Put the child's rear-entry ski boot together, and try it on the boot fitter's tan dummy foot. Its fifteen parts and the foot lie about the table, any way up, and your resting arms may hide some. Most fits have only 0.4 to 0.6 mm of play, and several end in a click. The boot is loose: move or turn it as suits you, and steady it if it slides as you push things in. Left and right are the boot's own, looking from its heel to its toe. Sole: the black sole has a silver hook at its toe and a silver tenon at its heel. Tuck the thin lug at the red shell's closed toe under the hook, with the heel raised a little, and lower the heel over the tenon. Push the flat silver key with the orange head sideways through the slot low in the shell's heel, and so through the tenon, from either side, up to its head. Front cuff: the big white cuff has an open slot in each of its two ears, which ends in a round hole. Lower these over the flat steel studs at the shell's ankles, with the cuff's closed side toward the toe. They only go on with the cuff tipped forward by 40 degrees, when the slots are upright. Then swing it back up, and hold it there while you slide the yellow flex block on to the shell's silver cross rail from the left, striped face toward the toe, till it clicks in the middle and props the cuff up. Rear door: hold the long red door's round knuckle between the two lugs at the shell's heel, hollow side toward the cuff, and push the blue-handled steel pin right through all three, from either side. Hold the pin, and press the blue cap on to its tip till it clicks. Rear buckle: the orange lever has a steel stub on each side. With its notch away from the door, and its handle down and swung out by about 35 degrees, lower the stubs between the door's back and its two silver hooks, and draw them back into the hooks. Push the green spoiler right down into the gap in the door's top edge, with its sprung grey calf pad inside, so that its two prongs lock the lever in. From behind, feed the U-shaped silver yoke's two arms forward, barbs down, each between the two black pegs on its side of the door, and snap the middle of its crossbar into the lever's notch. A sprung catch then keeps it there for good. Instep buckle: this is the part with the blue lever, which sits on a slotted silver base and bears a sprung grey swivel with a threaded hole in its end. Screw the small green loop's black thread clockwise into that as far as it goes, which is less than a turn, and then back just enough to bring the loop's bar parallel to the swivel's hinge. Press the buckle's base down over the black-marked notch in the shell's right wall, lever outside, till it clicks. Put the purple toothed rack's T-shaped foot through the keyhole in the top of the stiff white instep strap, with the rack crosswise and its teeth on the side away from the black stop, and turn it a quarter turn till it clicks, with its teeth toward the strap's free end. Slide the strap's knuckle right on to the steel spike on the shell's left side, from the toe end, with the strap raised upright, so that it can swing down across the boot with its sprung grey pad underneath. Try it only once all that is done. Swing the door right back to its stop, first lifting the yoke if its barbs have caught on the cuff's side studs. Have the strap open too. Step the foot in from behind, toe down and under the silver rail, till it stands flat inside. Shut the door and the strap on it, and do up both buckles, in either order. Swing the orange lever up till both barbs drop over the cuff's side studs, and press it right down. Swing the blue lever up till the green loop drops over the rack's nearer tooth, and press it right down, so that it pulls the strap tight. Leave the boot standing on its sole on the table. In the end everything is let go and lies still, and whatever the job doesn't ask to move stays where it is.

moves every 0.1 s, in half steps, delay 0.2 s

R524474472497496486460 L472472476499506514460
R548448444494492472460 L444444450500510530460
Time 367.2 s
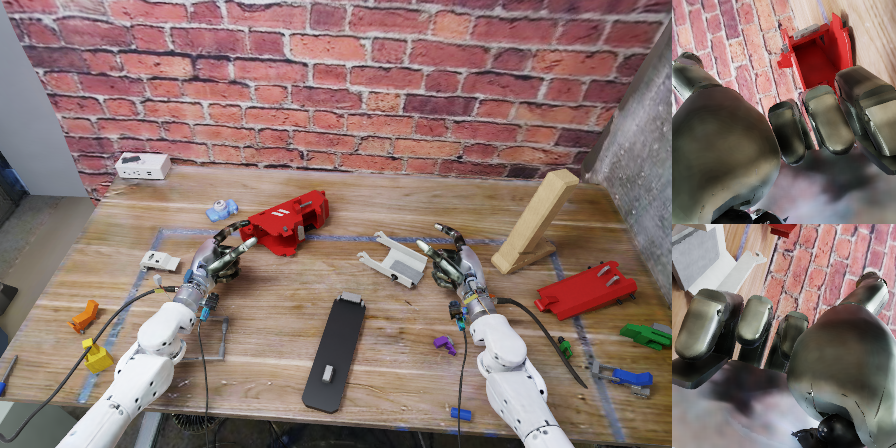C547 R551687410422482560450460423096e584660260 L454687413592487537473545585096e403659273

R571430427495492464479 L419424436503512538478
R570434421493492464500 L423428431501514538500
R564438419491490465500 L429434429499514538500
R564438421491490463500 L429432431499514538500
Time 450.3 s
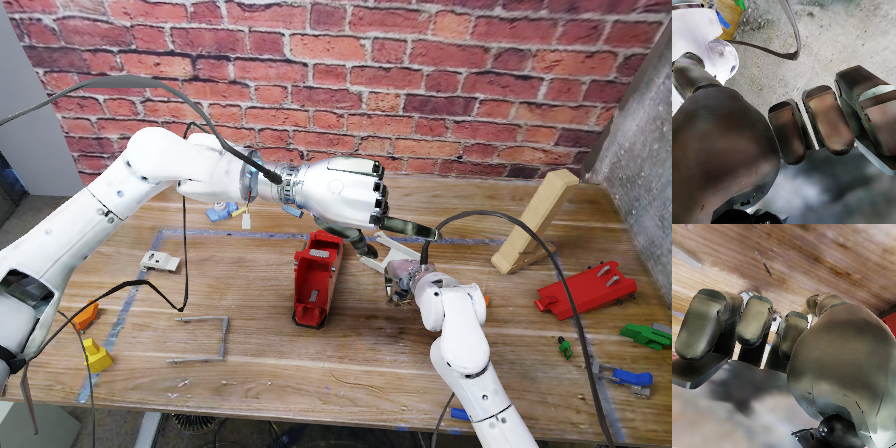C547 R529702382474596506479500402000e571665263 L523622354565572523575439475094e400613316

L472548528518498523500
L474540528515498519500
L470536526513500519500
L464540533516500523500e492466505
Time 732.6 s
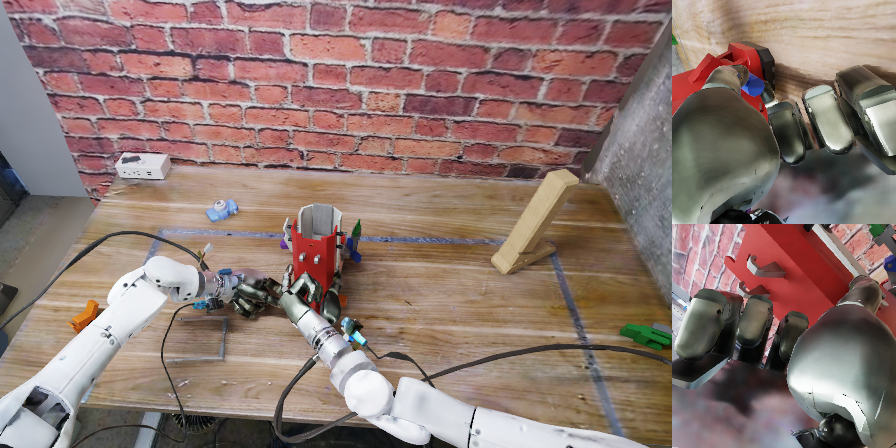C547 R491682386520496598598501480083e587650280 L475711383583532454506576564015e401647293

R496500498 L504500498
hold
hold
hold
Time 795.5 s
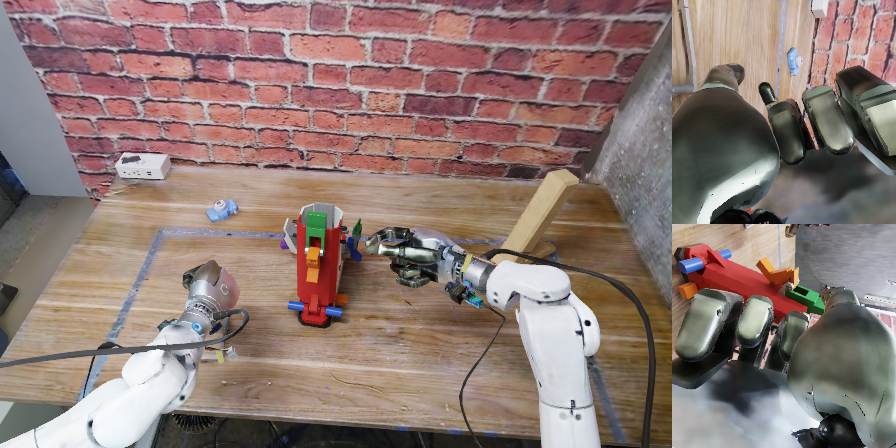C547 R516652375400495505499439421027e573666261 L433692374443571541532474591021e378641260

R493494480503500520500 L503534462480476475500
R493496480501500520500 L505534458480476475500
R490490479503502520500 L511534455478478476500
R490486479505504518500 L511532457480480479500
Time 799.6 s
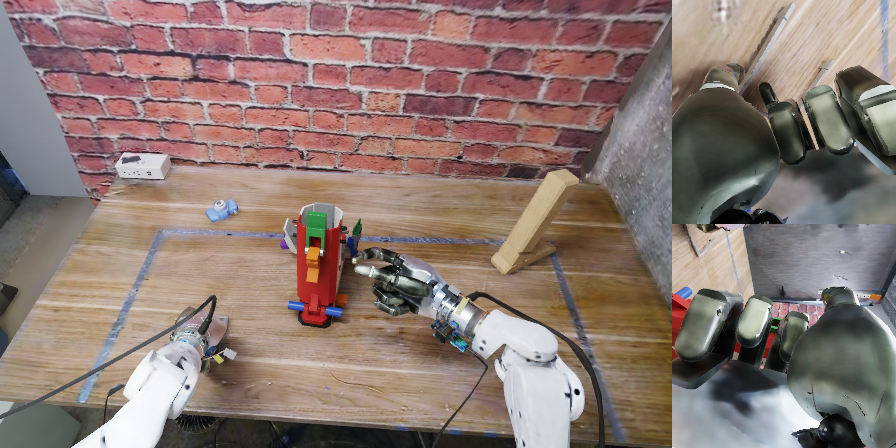C547 R511649364405470506512444418027e560671245 L432717355463593498495500600021e384650252

R500496502 L496512498500498500489
R502496502 L498510498500498500489
R502496504 L500504498500500500486
L500502498500500502491
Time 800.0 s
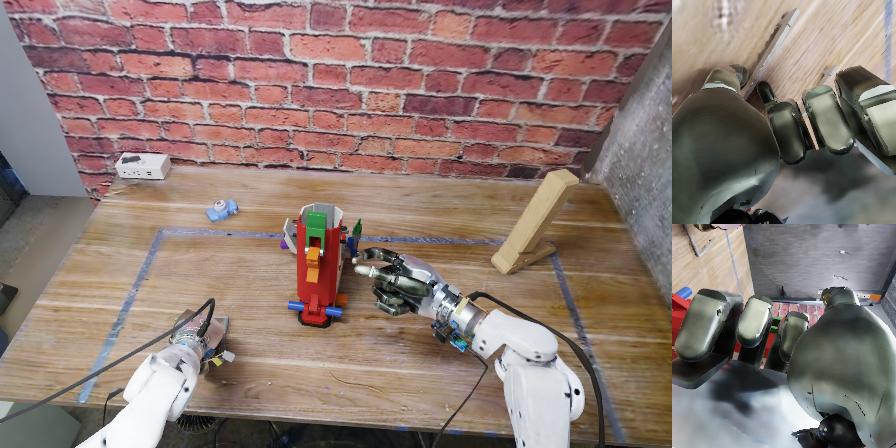C547 R511649364405470506512444418027e560671245 L431719355463593498494500600007e385651252

hold
hold
hold
hold
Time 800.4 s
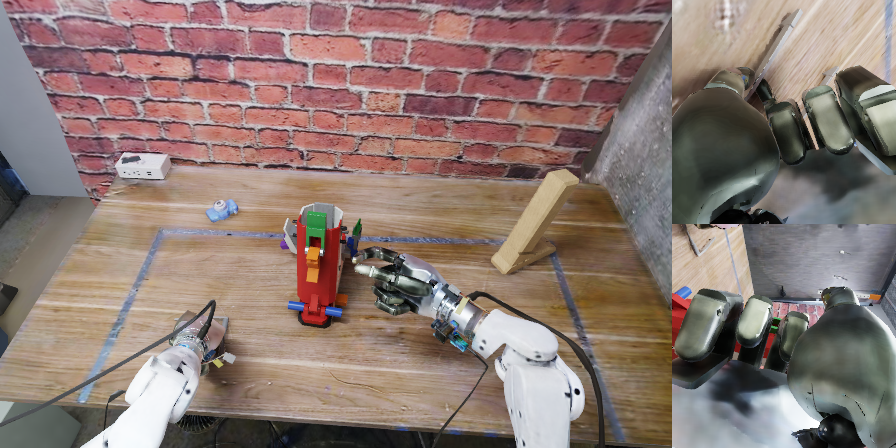C547 R511649364405470506512444418027e560671246 L431719355463593498493499600003e384650252

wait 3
L503456516502506502500
L506414532504512506500
L503424536506510506500
L498460524506504502500
L498492504
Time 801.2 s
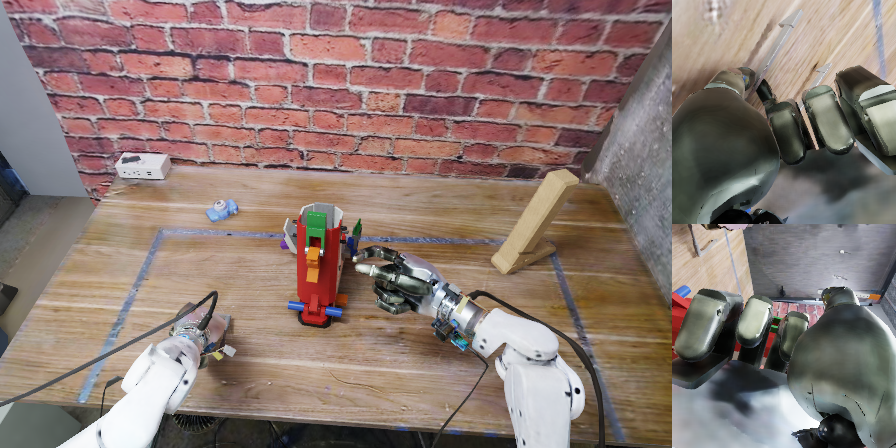C547 R511648364405470506512444418027e560671246 L432709358461592501498498600002e383648254

L498496502
hold
hold
hold
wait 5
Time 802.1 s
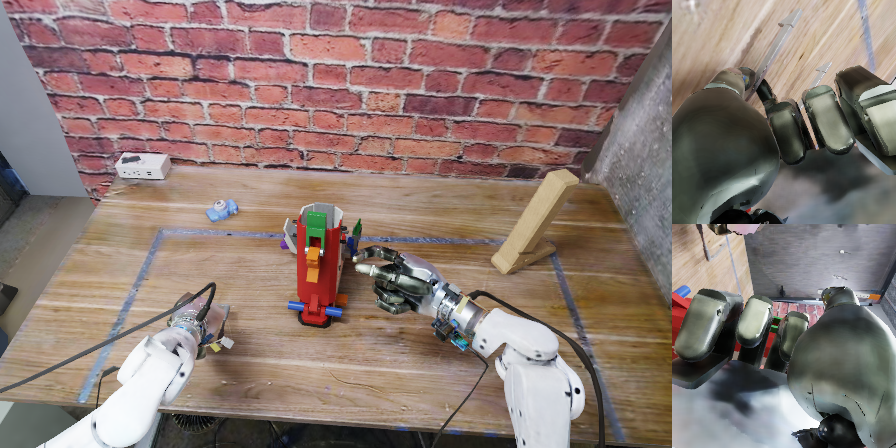C547 R511648364405470506512444418027e560671246 L432708358461592502501498600002e380644256

L510466503502514502500
L521432507506530502500
L521406514510538501500
L517406515510538503500
L517408515510538503500
L517408513510536503500
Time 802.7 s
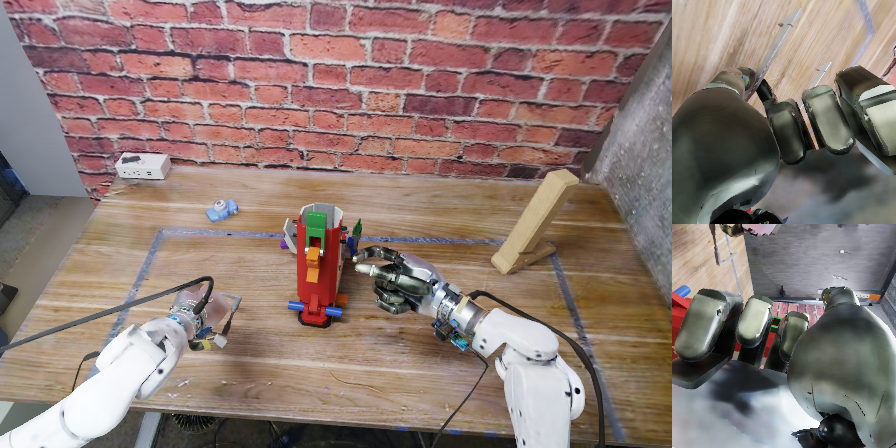C547 R511648364405470506512444418027e560671246 L437694360463592514523494597002e374635256

L515408513510536505500e481454487
L515410513510538503500e491478485
L517410515510536499500
L511410519512534501500
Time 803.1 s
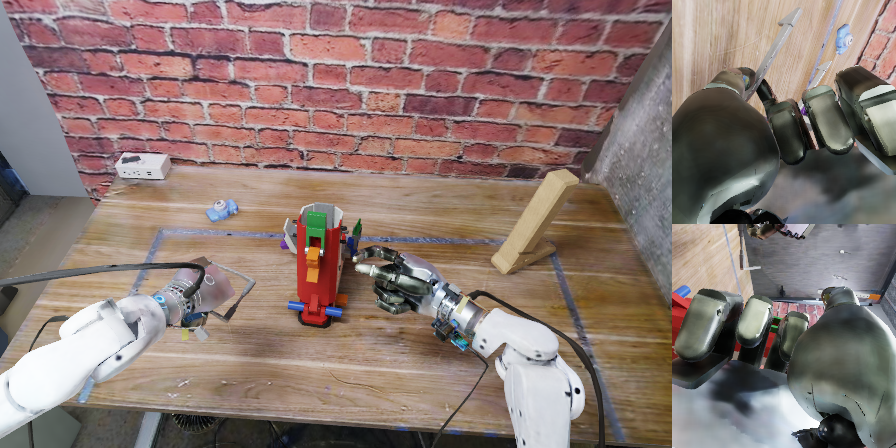C547 R511648364405470506512444418027e560671246 L443677361468590529549490587002e369623257

L513410519512534503500e497486516
L515412517510534503500e500490526
L526412522510534499500
L532416526512536499500
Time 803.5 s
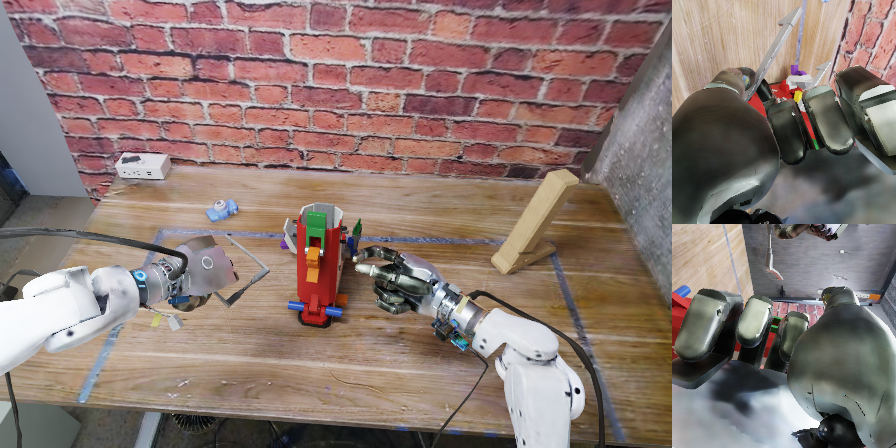C547 R511648364405470506512444418027e560671246 L449659362479588542572485568002e367618260

L542438521512534503500e502468554
L553458516510534503500e509480562
L543472513506522500500
L539472517506520500500
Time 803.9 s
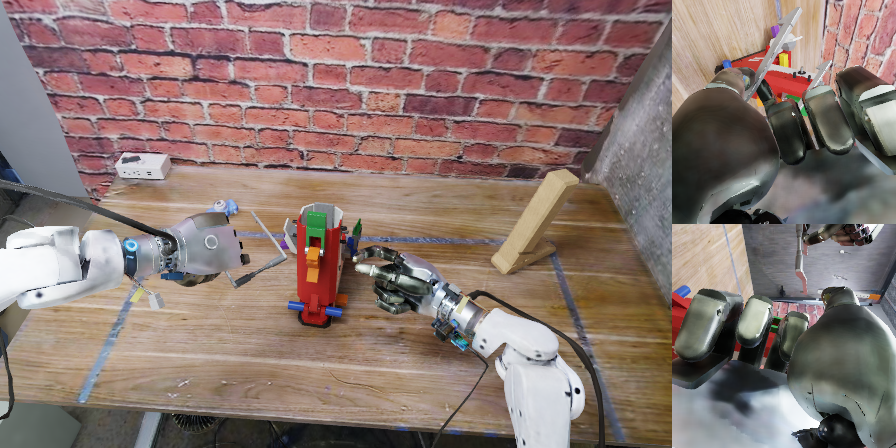C547 R511648364405470506512444418027e560671246 L457650364489586550585482549002e368614267

L547478515506522502500e522530557
L547480513506522502500e531550562
L537478511506514498500
L527480510506510498500
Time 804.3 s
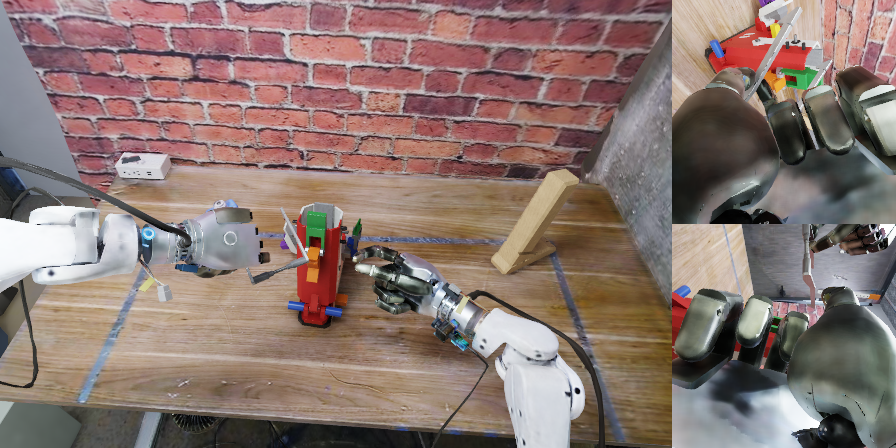C547 R511648364405470506512444418027e560671246 L465648365496584554592482536002e370615276

L525488508504510500500
L527488506502512500500e520520533
L523488508502510500500e518518529
L521488509504506498500
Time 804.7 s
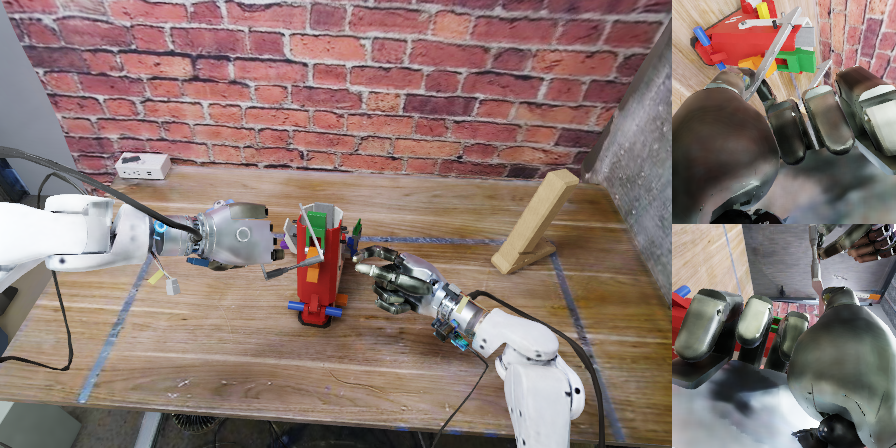C547 R511648364405470506512444418027e560671246 L470646365500583556594481528002e374619282

L517492507504506498500
L516494505502506500500
L516494505500506500500
L514492505502506500500
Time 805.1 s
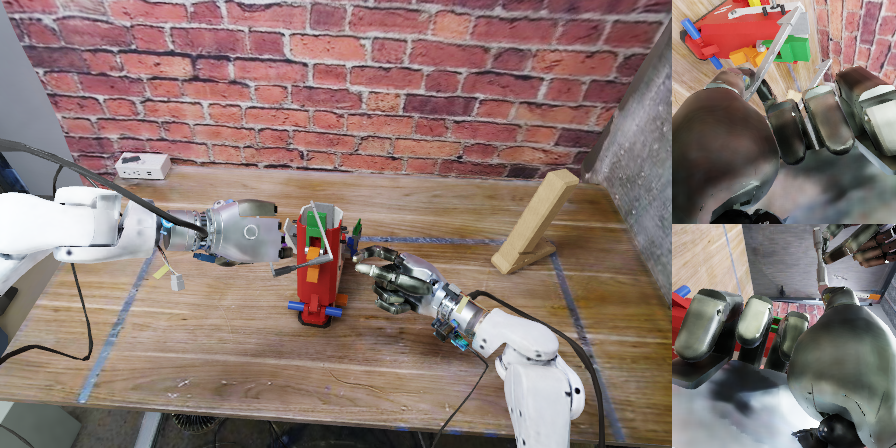C547 R511648364405470506512444418027e560671246 L474644366503582557595480523002e376621286

L508494505
L502498504
L500500504
hold
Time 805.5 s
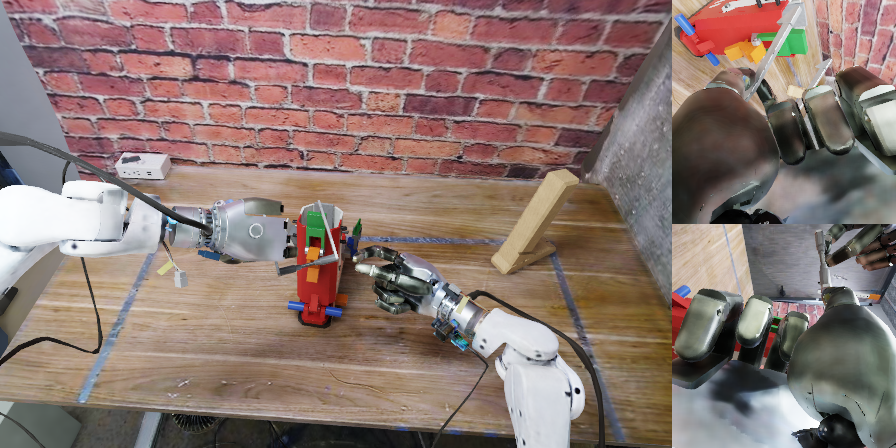C547 R511648364405470506512444418027e560671246 L475644366505582558596480520002e378621288

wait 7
R482496499500498506500
R466492500501494510500
R456490499499492510500
R460488501500494506500
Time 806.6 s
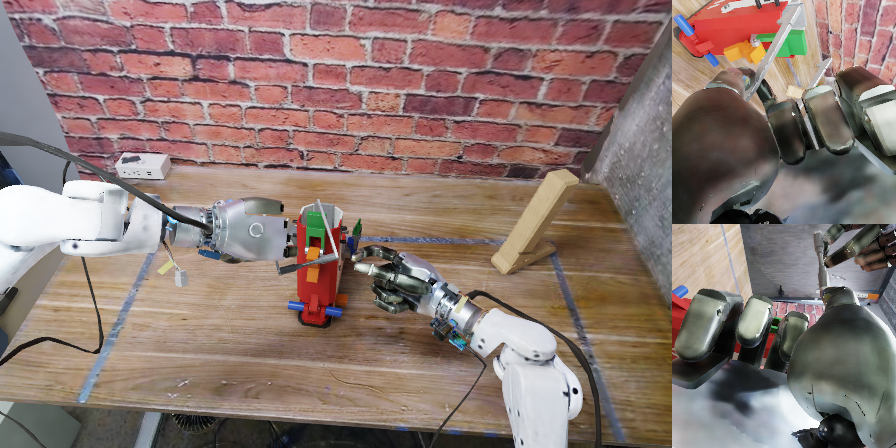C547 R508648365406467505515445418027e558671246 L475644367505582558596480520002e378622288

R470490500500496504500
R476492500
R480494499500498502500
R480494497
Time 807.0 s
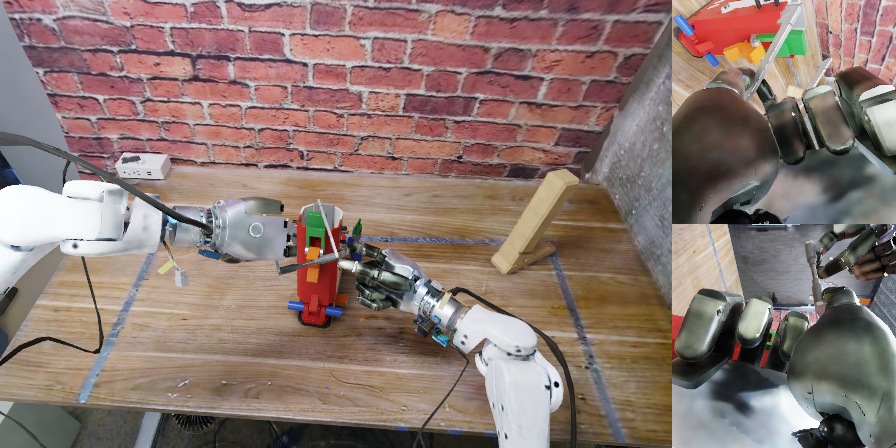C547 R502646365407464503519445418027e555671248 L475644367505582558596480520002e378622288

R482494499
R484494499500498502500
R488494499
R490496499500498500489
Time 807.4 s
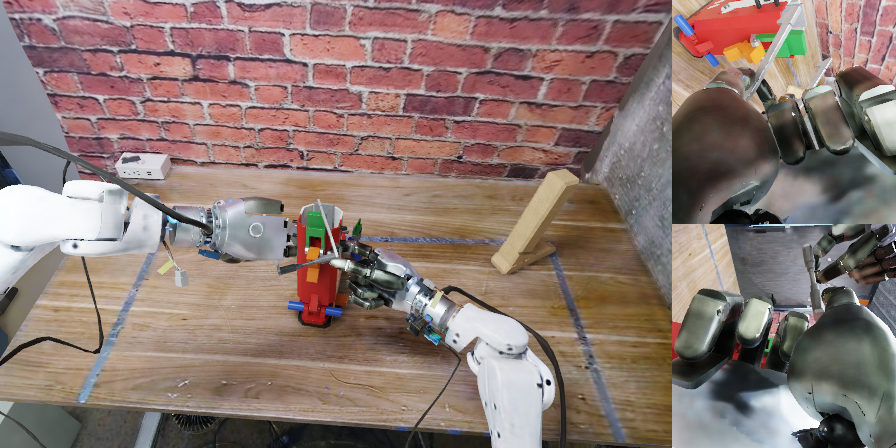C547 R499645365407463502520446418027e554671248 L475644367505582558596480520002e378622288

R490496499500500500489
R492498499500500500478
R496500496500500500484
R498502496498498500493
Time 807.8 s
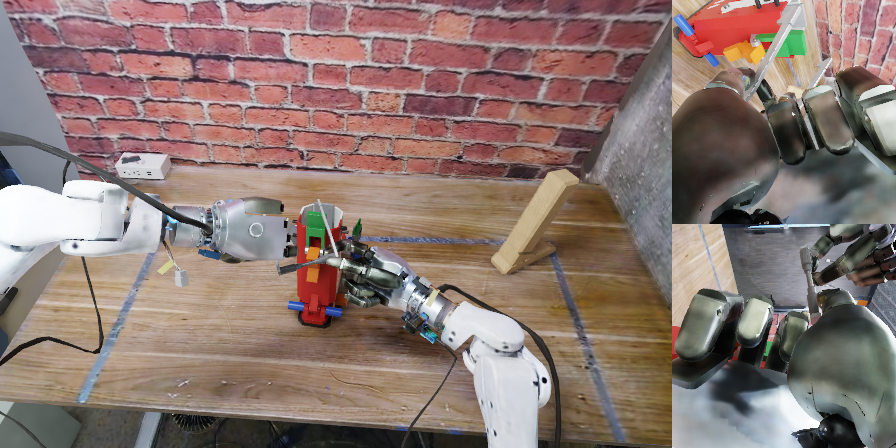C547 R498644365407463502520446418010e554671249 L475644367505582558596480520002e378622288

R498502496498498500493
R498502498500498500493
hold
hold
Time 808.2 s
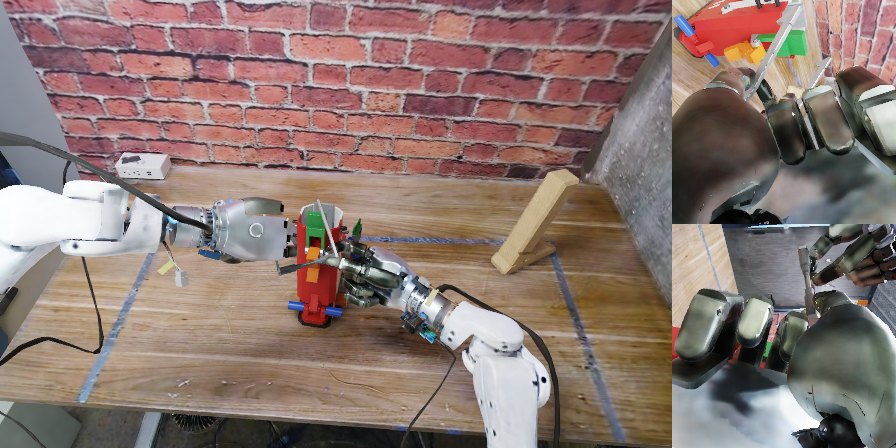C547 R498644365407463502520446419010e554671249 L475644367505582558596480520002e378622288

R498500496
R498500496
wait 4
L500498500500500500524
L500498500500500500524
L500500500500500500515
